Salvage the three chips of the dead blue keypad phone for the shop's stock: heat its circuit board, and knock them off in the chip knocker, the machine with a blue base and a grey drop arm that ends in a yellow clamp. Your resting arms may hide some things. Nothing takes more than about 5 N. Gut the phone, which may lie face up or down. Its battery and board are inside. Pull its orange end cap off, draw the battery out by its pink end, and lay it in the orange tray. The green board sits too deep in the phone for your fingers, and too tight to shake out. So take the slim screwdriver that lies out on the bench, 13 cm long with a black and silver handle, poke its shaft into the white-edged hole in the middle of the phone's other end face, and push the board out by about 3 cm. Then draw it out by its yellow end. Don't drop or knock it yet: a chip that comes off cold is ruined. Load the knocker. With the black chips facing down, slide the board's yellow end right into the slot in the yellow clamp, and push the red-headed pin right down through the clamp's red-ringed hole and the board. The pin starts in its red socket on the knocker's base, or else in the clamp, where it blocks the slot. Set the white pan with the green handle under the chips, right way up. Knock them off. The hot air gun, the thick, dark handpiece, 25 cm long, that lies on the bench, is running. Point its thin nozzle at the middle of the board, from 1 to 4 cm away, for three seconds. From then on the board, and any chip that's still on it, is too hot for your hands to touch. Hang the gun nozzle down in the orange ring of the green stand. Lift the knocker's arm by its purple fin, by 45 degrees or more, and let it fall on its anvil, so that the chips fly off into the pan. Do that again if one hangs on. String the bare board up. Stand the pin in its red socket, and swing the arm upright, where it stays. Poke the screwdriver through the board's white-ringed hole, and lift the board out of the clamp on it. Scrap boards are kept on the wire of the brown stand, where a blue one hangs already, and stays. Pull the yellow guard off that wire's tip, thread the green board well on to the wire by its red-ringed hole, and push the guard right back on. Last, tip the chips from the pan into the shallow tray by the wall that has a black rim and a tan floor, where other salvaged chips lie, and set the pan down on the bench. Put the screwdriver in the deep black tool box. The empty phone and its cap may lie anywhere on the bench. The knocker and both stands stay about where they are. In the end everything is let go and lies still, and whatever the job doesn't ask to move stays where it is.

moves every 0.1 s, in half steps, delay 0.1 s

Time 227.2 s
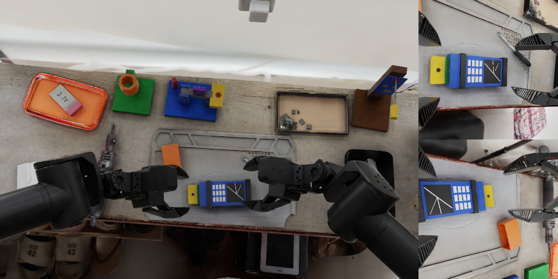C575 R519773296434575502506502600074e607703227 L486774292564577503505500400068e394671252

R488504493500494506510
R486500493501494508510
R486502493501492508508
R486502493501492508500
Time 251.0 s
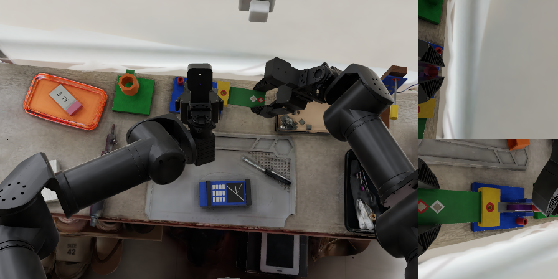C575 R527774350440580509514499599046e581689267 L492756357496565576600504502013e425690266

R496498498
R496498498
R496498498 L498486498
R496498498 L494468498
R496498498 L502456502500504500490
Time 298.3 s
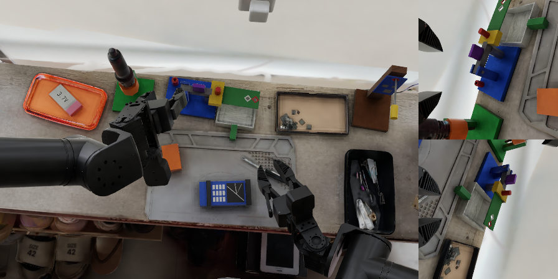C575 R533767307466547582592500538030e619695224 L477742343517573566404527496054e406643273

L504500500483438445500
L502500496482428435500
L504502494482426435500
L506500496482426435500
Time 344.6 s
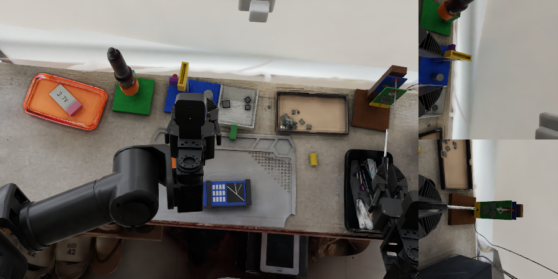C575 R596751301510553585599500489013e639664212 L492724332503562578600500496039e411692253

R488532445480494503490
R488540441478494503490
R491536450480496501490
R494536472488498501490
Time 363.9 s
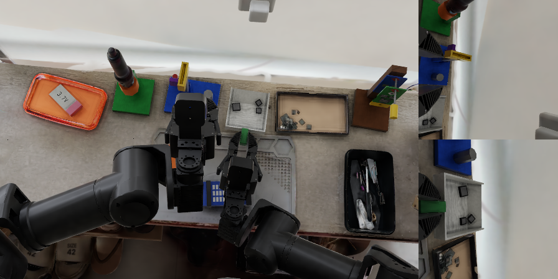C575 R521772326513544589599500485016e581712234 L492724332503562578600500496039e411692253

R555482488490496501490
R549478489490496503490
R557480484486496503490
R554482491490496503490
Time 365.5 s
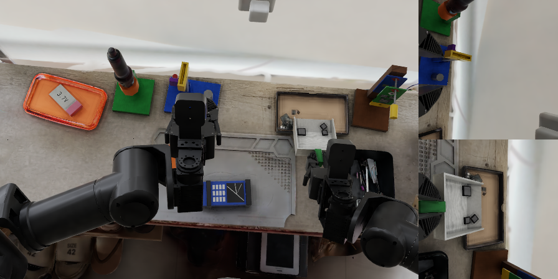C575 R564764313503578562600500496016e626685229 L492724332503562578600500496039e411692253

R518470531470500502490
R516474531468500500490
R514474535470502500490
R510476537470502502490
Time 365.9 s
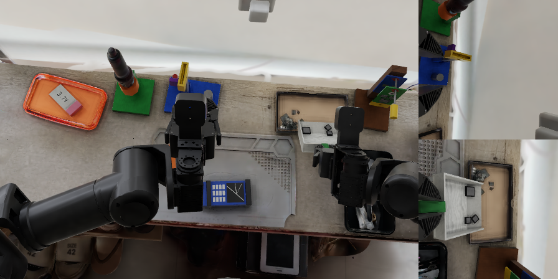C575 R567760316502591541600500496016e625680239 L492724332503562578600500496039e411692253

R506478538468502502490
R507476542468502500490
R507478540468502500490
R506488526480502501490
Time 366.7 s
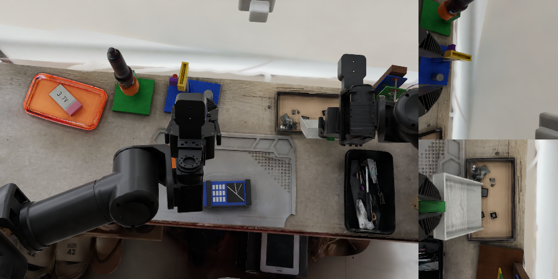C575 R568755324501599512600500495016e616677255 L492724332503562578600500496039e411692253

hold
R493504490516500499490
R487508481532500498490
R480510465538498500490
R478508465538498500490
R474510472536498500490
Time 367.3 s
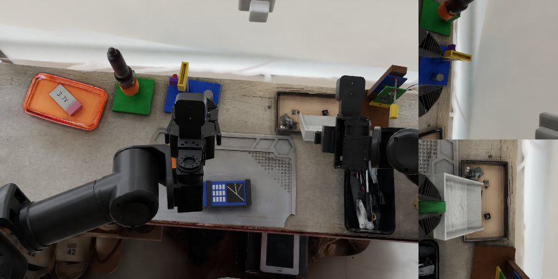C575 R567756321503594534600499495016e622680246 L492724332503562578600500496039e411692253

R464514476536498500490
R447520489532500500490
R432526500526502500490
R432522508522504501490
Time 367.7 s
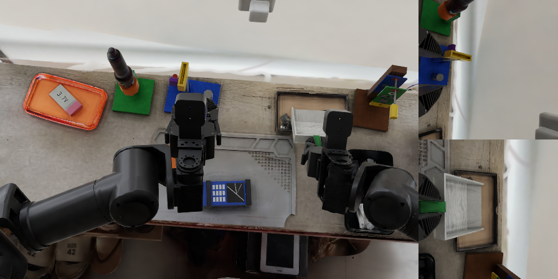C575 R559759320504582556600499494016e622686237 L492724332503562578600500496039e411692253

R439524512520504499490
R439524516522504497490
R433526518524504498490
R433528516524504498490
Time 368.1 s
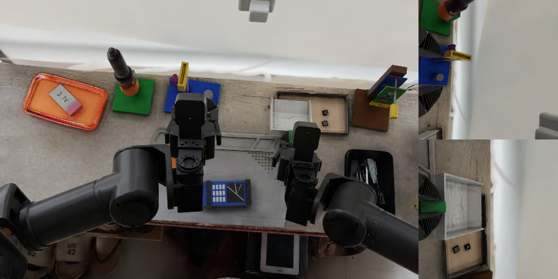C575 R546763324507571570600499492016e611697237 L492724332503562578600500496039e411692253

R435528516524506498490
R435526516522506499490
R437528516522504497490
R437526518524504496490
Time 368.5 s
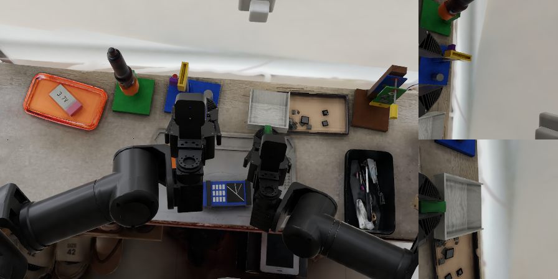C575 R532767328510558581599500488016e596706237 L492724332503562578600500496039e411692253

R439526516522504497490
R462520508512504499490
R478526505508502499490
R483528509510502497490
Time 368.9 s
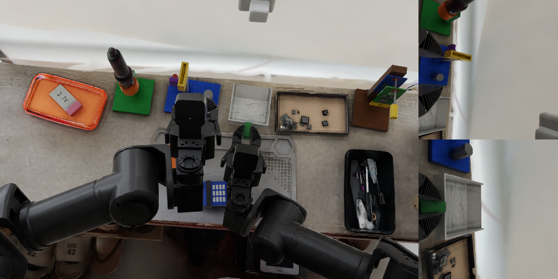C575 R522771331513547587599500486016e581711237 L492724332503562578600500496039e411692253

R478530503508502498490
R488520501
R498518500
R500518500
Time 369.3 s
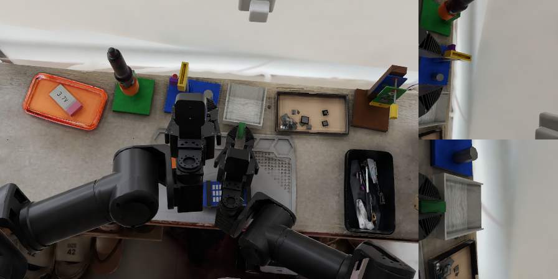C575 R519776332514543589599500485016e573712237 L492724332503562578600500496039e411692253

R498518500
R500514500
R500512500
R500512500
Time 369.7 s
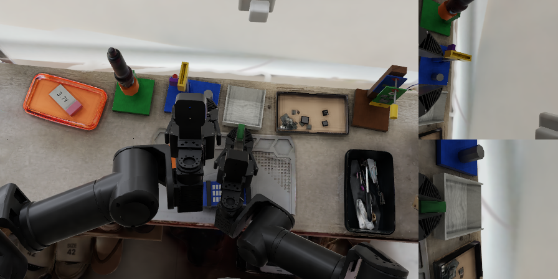C575 R519780332514543589599500485016e571712236 L492724332503562578600500496039e411692253

R500512500
R502506502502500500518
R502502502502500500518
R502502500500500500516
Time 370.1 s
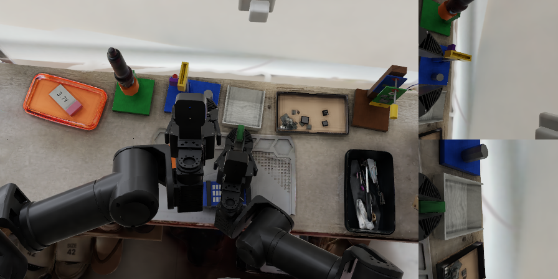C575 R519782332514543589599500485021e569713236 L492724332503562578600500496039e411692253

R500500500500500502508
hold
hold
hold
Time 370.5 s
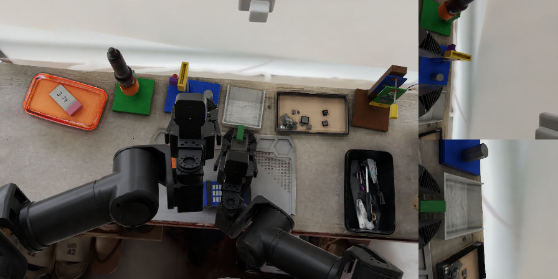C575 R519782332514543589599500485033e570713236 L492724332503562578600500496039e411692253

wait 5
R498464474
R499428450
R500408444502498500518
R509406447502496502518
R521406451500498502532
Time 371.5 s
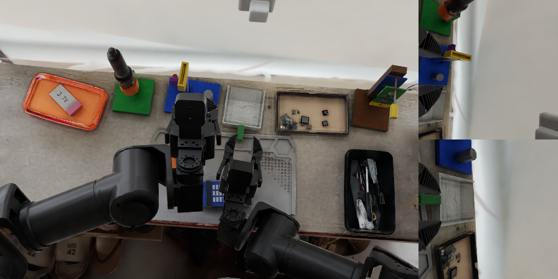C575 R521768324515542589599500484041e582712234 L492724332503562578600500496039e411692253

R525408450500498500524
R510442471500498502516e537494480
R499482490500498502507e509502483
hold
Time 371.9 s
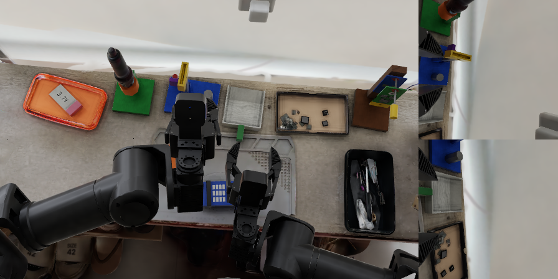C575 R525754316514542590599500485068e593709231 L492724332503562578600500496039e411692253

hold
hold
hold
hold
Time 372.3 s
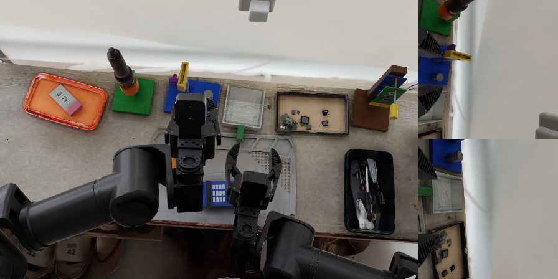C575 R525754316514542589599501485069e593710230 L492724332503562578600500496039e411692253

hold
hold
hold
hold
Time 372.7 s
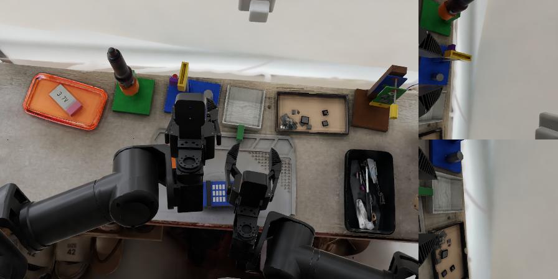C575 R525754316514542590599500485069e593710230 L492724332503562578600500496039e411692253

hold
hold
hold
hold
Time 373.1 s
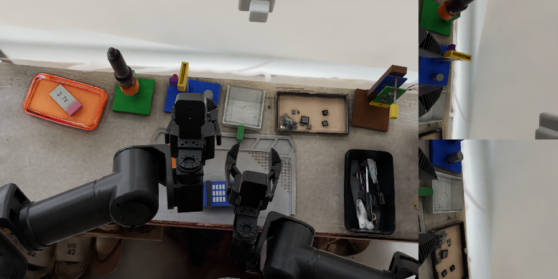C575 R525754316514542590599500485069e593710230 L492724332503562578600500496039e411692253

done
